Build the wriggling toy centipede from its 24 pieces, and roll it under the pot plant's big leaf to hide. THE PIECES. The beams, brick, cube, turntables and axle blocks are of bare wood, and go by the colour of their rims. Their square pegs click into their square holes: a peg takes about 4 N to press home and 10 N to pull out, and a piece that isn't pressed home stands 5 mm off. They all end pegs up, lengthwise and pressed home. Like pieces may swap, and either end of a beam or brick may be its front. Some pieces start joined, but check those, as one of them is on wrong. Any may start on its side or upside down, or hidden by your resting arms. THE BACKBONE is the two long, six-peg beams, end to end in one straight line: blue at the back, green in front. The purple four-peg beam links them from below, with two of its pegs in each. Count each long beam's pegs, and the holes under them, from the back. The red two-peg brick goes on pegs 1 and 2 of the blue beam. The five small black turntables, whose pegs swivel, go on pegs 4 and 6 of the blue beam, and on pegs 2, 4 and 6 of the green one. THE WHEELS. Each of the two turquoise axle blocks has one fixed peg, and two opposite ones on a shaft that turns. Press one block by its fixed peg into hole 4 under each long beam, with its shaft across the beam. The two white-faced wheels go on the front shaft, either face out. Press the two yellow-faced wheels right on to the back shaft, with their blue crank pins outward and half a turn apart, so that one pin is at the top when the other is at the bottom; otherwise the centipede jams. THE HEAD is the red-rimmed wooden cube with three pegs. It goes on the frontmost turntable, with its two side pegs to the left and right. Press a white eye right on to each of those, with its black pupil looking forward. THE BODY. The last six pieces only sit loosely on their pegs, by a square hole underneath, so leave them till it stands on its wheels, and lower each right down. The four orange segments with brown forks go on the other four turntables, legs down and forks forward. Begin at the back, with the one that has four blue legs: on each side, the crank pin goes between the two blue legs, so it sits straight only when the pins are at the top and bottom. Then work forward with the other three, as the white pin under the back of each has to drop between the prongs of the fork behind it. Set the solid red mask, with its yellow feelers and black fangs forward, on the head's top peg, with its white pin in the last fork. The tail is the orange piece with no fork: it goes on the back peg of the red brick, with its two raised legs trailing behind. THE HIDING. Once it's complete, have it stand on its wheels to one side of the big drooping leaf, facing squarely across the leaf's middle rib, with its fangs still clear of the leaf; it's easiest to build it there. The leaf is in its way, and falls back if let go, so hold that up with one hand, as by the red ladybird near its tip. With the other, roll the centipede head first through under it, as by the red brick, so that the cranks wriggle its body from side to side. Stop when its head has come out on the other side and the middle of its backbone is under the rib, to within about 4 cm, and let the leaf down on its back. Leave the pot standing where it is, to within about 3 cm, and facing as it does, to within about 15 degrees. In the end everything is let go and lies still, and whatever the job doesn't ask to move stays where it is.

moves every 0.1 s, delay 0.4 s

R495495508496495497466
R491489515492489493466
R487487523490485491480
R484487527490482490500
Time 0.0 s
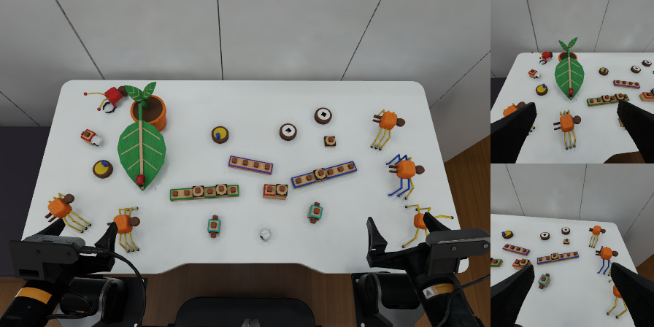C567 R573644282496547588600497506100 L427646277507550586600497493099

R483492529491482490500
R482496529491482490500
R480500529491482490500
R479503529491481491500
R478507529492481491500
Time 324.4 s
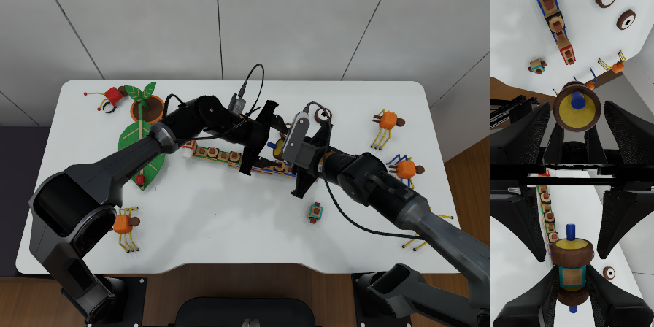C567 R528662322466578553540462583031 L523660323573568495539464585066

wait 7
L489492501500500500500
L479482502501501500500
L480475502507506500500
L485473502513512499500
L491478503518516499500
L495481504520518499500
L496486505520518499500
L496489505521518499500
R504499500500501500490 L497493505521519499500
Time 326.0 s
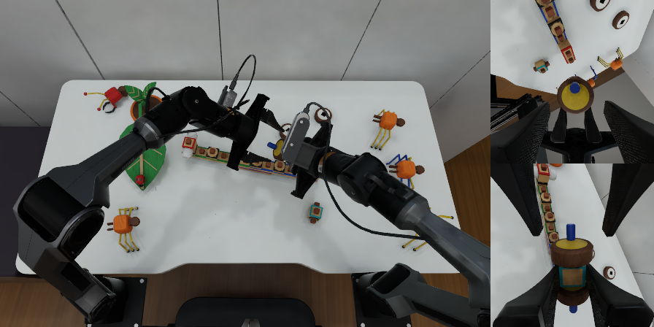C567 R528662322466578553540462583031 L517654323573568493546458578066

R508497500500503500490 L498495505520519499500
R511496499500504501490 L500498505520519499500
R514493499501505501490 L501502506519518500500
R516491500501505502490 L501507506519518500500
R517491500501505502490 L501508506519518500500
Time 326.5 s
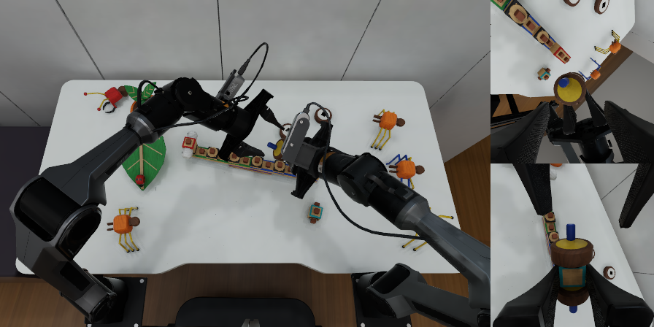C567 R528663322467579552540462583031 L515651324572569492562441552066

R517491500501505502490 L501510507519519499500
R516492498501505502490 L502510507519519499500
R515492498501505502490 L503510507519519499500
R515491498501505502490 L504510506518518498500
R516491498501505502490 L505511506518518498500
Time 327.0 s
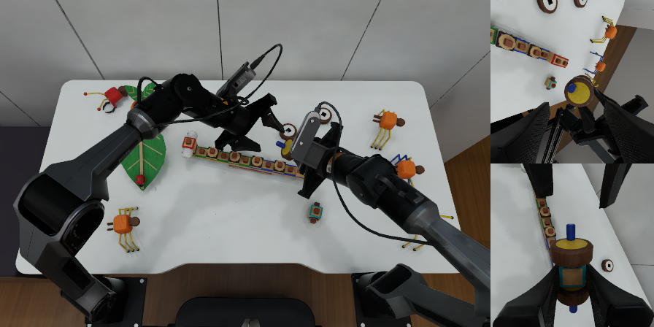C567 R533661322469578554546462581031 L515653326571570492570432520066

R516491497501505502490 L505512506518519497500
R516492496501505502490 L505512506518519497500
R515492496502505502490 L505512506518518497500
R515492496502504502490 L505513506518518497500
R515492496502505502490 L506514506518518497500
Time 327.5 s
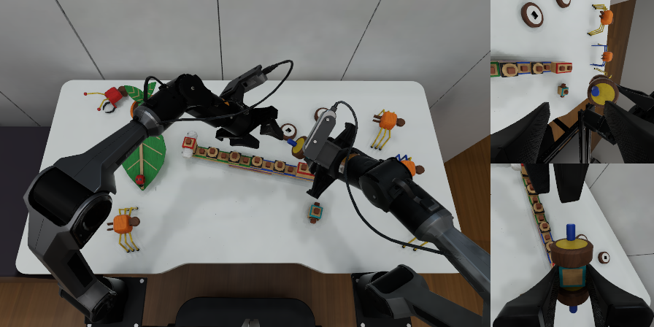C567 R539659321471577556552463577031 L515658328569572490571431486066

R515493496501505502490 L506515507518518496500
R515493496501505502490 L506515507518518496500
R515493495501505502490 L505515508518517496500
R514493495502505502490 L506515508519517496500
R514493494502505502490 L506516508519517496500
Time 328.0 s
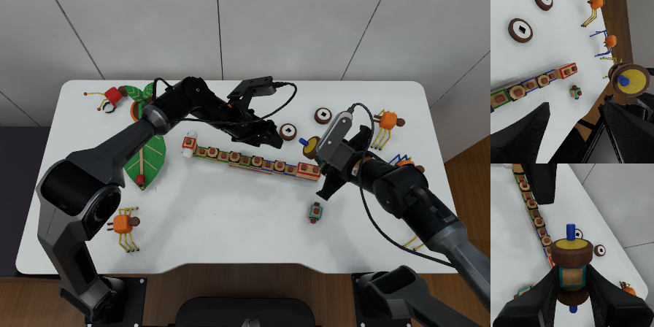C567 R545657320473576559557463573031 L515665329568573488561436453066

R514493494502505502490 L506517507519517496500
R514493494501505503490 L505518507519517496500
R514493494501505503490 L505519507518517495500
R514493493502505502490 L505520506518517495500
R513493493502505502490 L505521505518517495500
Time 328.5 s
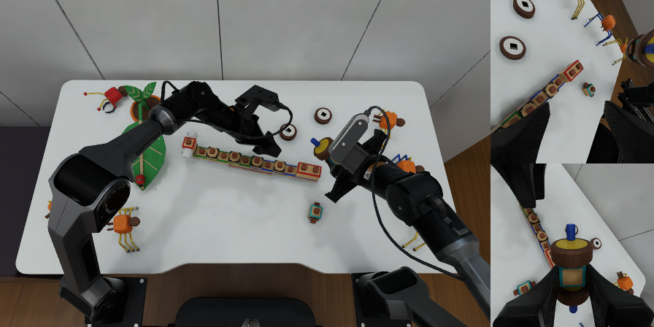C567 R551655318476575561563464569031 L516672330568573487543447427066

R513494493502505502490 L504522504518517496500
R513494493502505502490 L503523503518517496500
R512494492502505502490 L503524502517517496500
R512494492502505502490 L502525502517517496500
R511495492502505502490 L502524502515516496500
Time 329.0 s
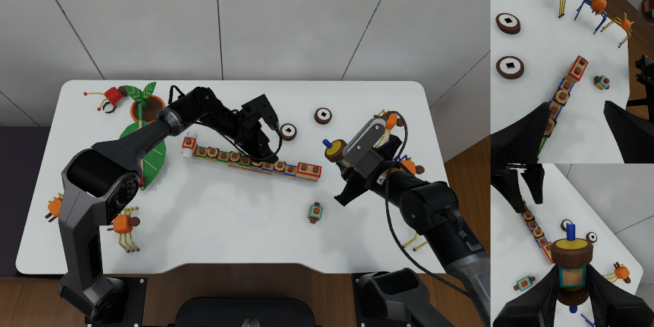C567 R556653316478574564568465564031 L518679332569572489520466408066

R510495493502504502490 L502522501514514497500
R507496494502503502490 L501518501511511497500
R505496496 L502512501507507498500
R503496497 L502510501506505498500
R504496497501502501490 L501511501505505498500
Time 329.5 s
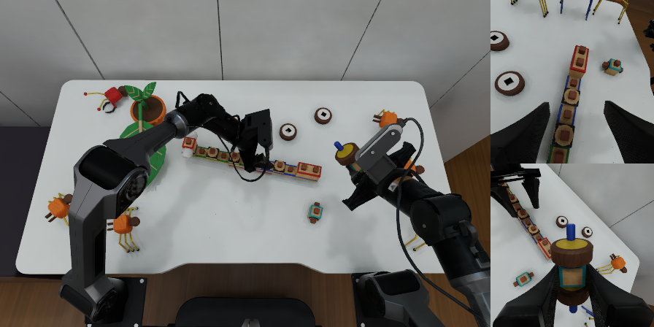C567 R561652313481573566573466559031 L518688332569571487495487401066

R504496496501502501490 L501512501506506498500
R504496496502503501490 L501513501506506498500
R505497496502503501490 L501513501506506498500
R504497498501502501490 L501510501505504498500
R503497499 L501507501502502499500
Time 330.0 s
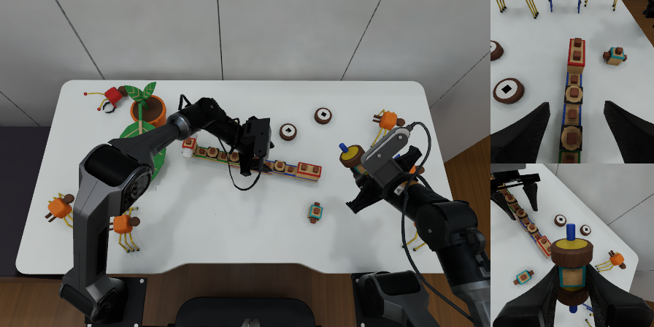C567 R562652312481572567575466557031 L518691332569571487485497401066

R502497499 L501505501
R501496500 L501504501
R500496500 L501503501
R500496500 L501503501
R500496500 L501503501
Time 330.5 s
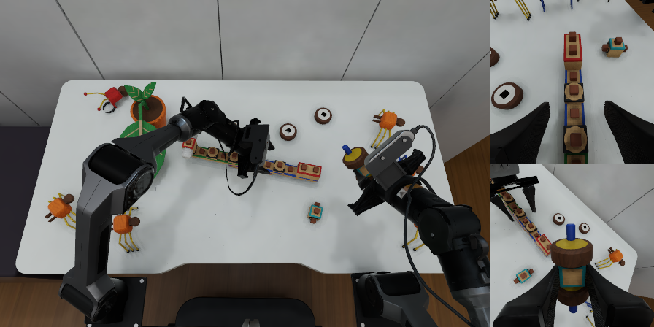C567 R563652311482572567576466556031 L518694332569571487478503402066

R500496500 L501502501
R500496500 L501502501
R500496500 L501502501
R501496500 L501501501
R501496500 L501501501
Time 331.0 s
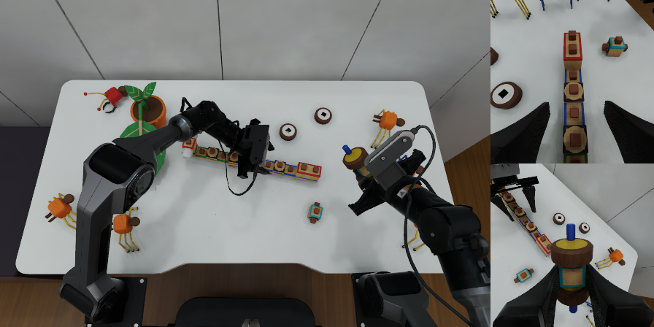C567 R563652311482572567576466556031 L518694332569571487479503402066

R500496500 L501502501
R500496500 L501502501
R500496500 L501502501
R500496500 L501501501
R500496500 L501502501
R500496500
R500497500
R500498501
R500498501
R500498501
R500498501
R500498501
R500498501
R500498501
R500498501 L506505499
R500498501 L511510497
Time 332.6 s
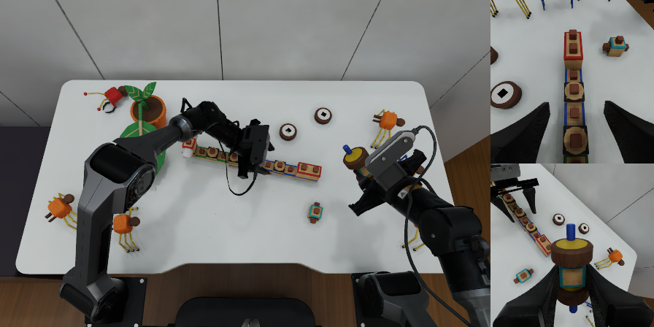C567 R563652311482571568576466556031 L518695332570571487479502402066

R500498501 L513511497
L514509496
R500498501 L513507496
L511505497
L508503498
L508502498
L509503498
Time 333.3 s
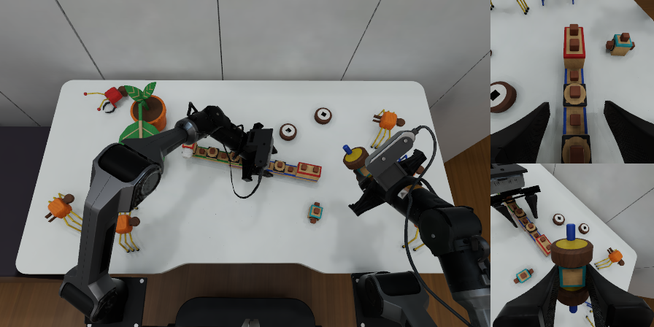C567 R563651311482571568576466556031 L522699332569571487480502402066

L510504497
L510504496
L507502497
L505500498
L504498499
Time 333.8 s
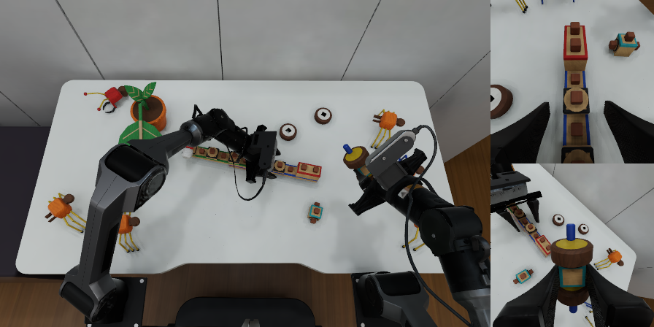C567 R563651311482571568576466556031 L524702331570571487480502402066

L504498499
L503498498
L503498498
L503499498
L503498498
L503498498
L503499498
L503498498
L503498498
L503499498
L503498498
L503498498
L503498498
L503498498
L503498498
L503498498
L502499499
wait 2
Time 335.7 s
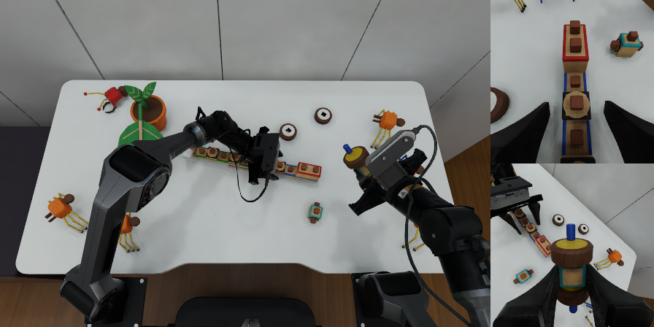C567 R563651311482571568576466556031 L525703331570571487479502402066

hold
hold
L500500500499500500460
L500500500499500500460
L499500500499500500460
L499501499499500500467
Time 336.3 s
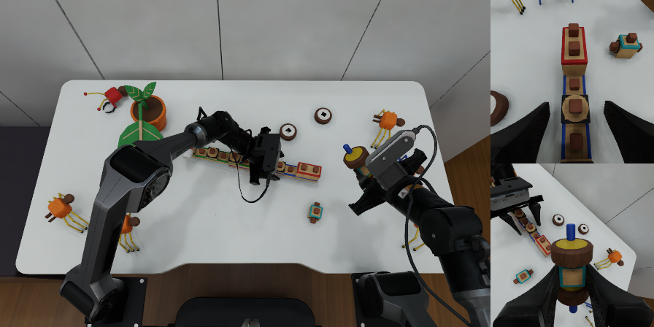C567 R563651311482571568576466556031 L526702331570571487479503402066

L499501499499500500470
L499501499499500500470
L499501499499500500470
L499500498
hold
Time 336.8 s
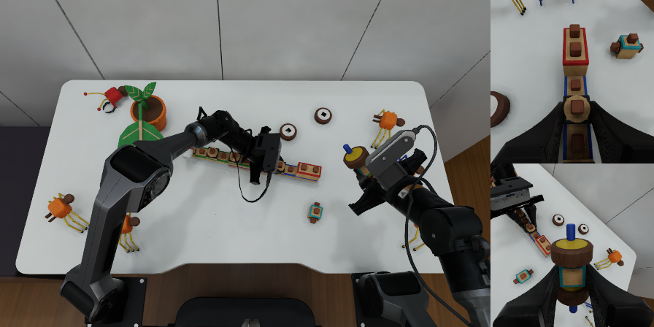C567 R563651311482571568576466556031 L526702331570570487479503402030

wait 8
R505495508505499494490 L498486500499499500490
R509490516510497489490 L497471500498497500490
R508490515510497490490 L497473500498497501490
R508487517511496487490 L495463505496493500490
R508486519512495485490 L492455510494488499490
R507489516510495486490 L492459510494488499490
R505486518511494486490 L489457511493486499490
R504483520513493484490 L487456510491485499490
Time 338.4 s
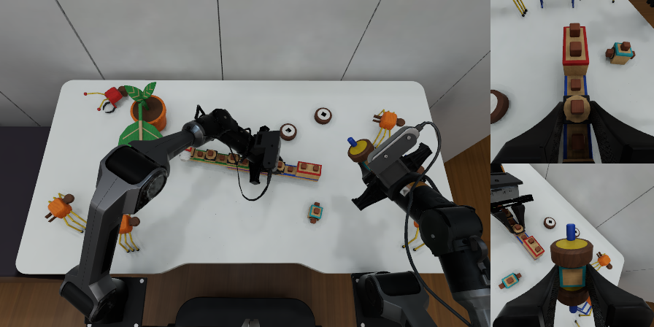C567 R566648315486565575573455552031 L525698330570570486483497402030

R503479522515491481490 L484455509489482499490
R501476523516490480490 L482454509488481498490
R498475522516490480490 L482456509488481498490
R495475521516489480490 L482457508487481498490
R492475519516489481490 L483459506486480497490
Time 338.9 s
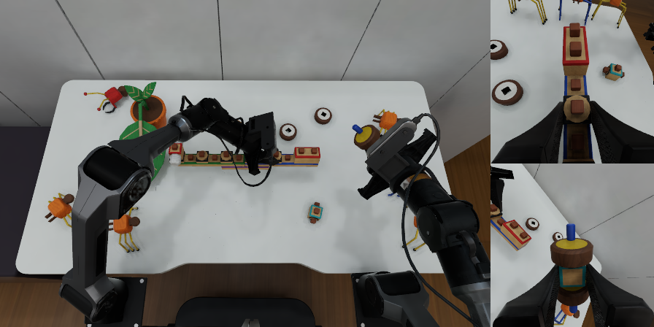C567 R569642322493555584560435548031 L520684332572568490503482402030

R490475518516488481490 L483460505486480496490
R486475516516488481490 L483461504486481496490
R484476515516487481490 L483462504486481496490
R481477513515487482490 L482463504485481496490
R479476511516486482490 L482464503485481495490
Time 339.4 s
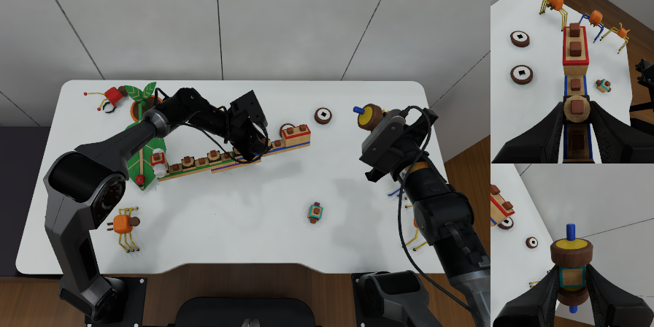C567 R568634330493538592536415538031 L512672333575566496528463411030

R476477509515485482490 L482465502485481495490
R473478507515484482490 L483466501485481494490
R471480505515484483490 L483467500485481494490
R470482504514483483490 L483468500485481494490
R467484501514482484490 L484469499485482494490
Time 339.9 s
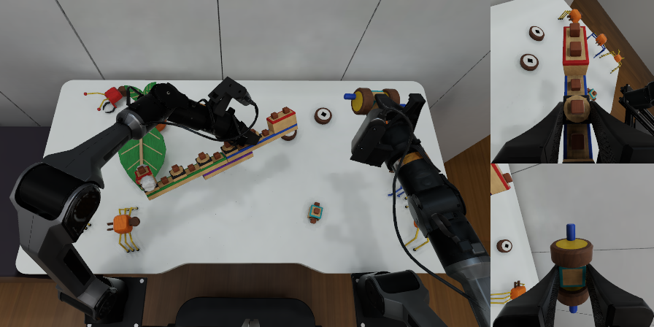C567 R562626335485523596510404525031 L505662333577563501546444431030

R466486499513482485490 L484470499485482493490
R465489497513482485490 L485471498485482493490
R465490495512483486490 L485471497484482493490
R464493493512482485490 L485472497484482492490
R463495491512482485490 L485472497484482492490
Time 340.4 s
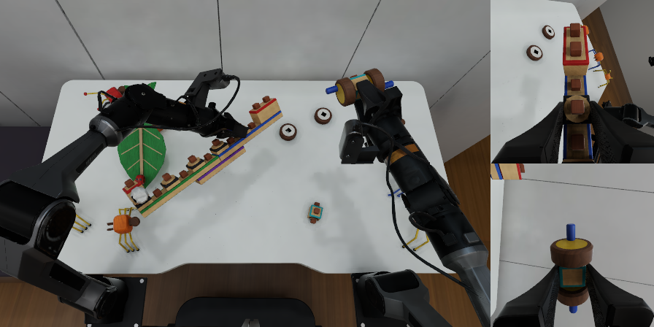C567 R551620336467509594485401505031 L498653331580560506556428459030

R462497488512481486490 L486473496484482492490
R462499486511481486490 L486474495484483492490
R462501484511480486490 L487475495484483491490
R462503483511480486490 L487475495485483491490
R463505481510479487490 L488476494485483490490
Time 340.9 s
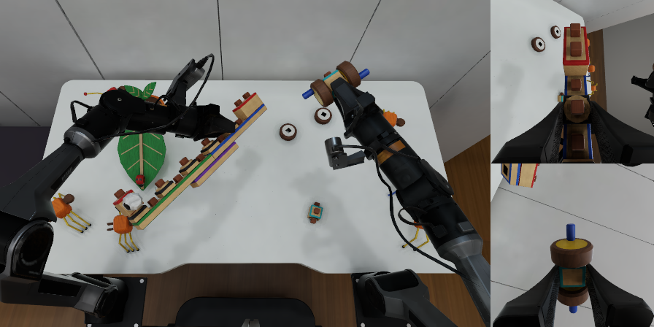C567 R539617334448503585470406484031 L492647328582555512556418491030

R464507479510479488490 L488476494485483490490
R465509477509479488490 L489477495484483490490
R465510476509479488490 L489477496484482490490
R466512475508479488490 L490477495484482489490
R468513474508479489490 L491477495485483489490
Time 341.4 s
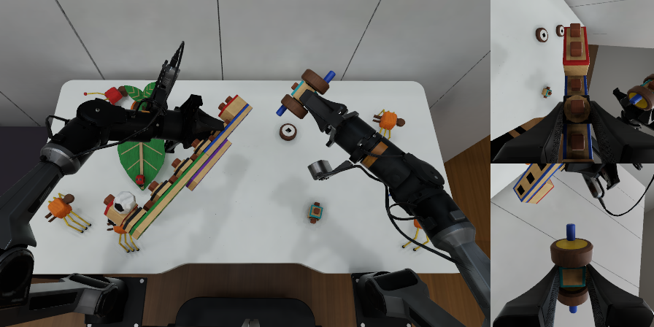C567 R525617328427502568462416462031 L487641324585550517546414523030

R478511481505485492490 L493481498491488492490
R481511482505487494490 L495482499492489493490
R482510483504488494490 L495483499492489493490
R482510483504488494490 L496483498492489492490
R486509487503490495490 L497484499495491494490
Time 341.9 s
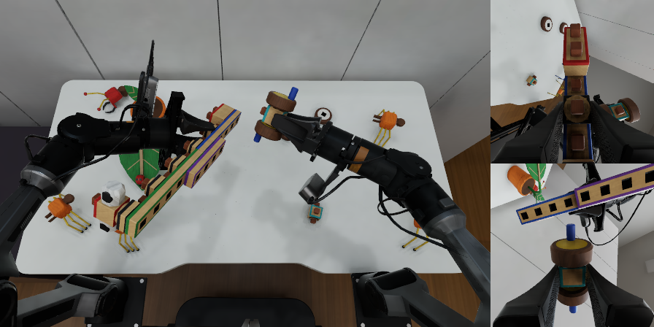C567 R513621318412507546465426443031 L484636319587545522529419550030

R487508491503492496490 L500485500497493495490
R487507494502494497490 L503485500499494496490
R488506495502495498490 L504486499499495496490
R489506495501496498490 L504486500500496496490
R489506496501497498490 L504486500500496496490
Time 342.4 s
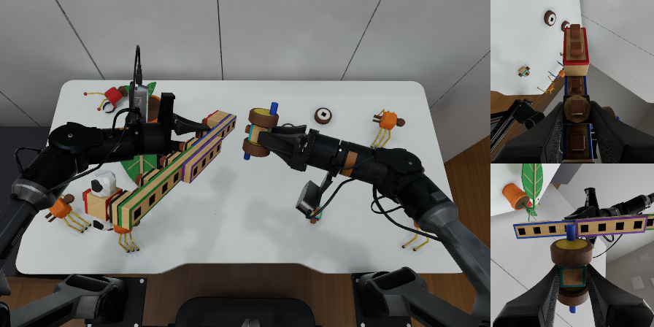C567 R508624313407510534469431435031 L483634317587542526519424562030

R489505496501497498490 L504486500500496497490
R490505497501497498490 L504485500500496497490
R493505500 L503486501501496497490
R496505501 L501487502502497498490
R498504501 L500489503503497498490
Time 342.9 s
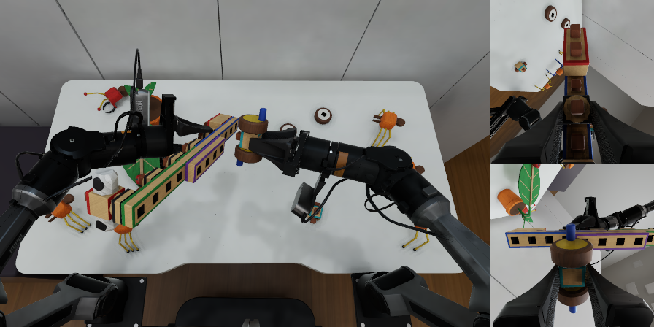C567 R504625311405511528472432432031 L485633315587541526515426566030

R498503501 L499489503503497498490
R498503501 L499489503503497498490
R498503501 L499488504503498499490
R499504501 L500487504503498499490
R499504501 L500487504503498498490
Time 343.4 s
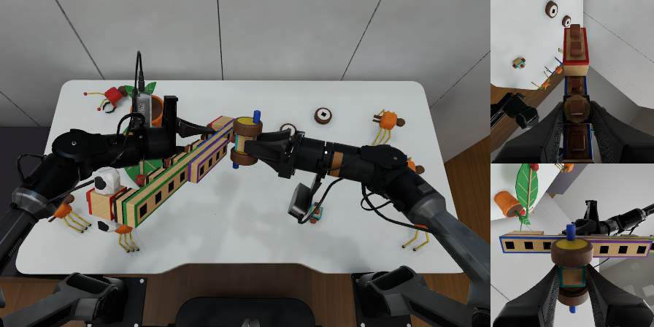C567 R503625311404512527473433431031 L486632315587540527513427567030

R499503501 L499487505504498499490
R499503501 L499487505504498499490
R499503501 L499487505504498499490
R499503501 L499487505504498499490
R499503501 L499487505504498499490
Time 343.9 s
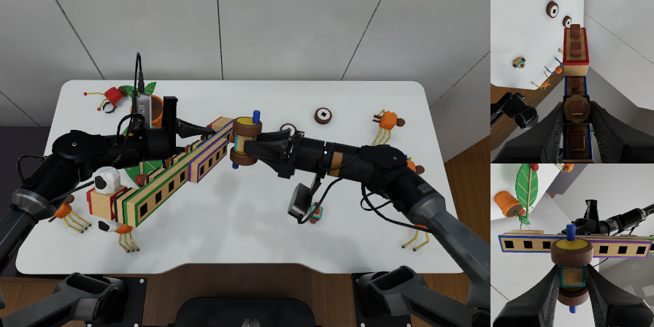C567 R502625310404512527473433431031 L486632315587540527513428568030

R500503501 L499487505504498499490
R500502501 L499487505504498499490
R500502501 L499489504504498499490
R500502501 L500492503503498499490
R500502501 L500496502
R500502501 L500497501
L500497500
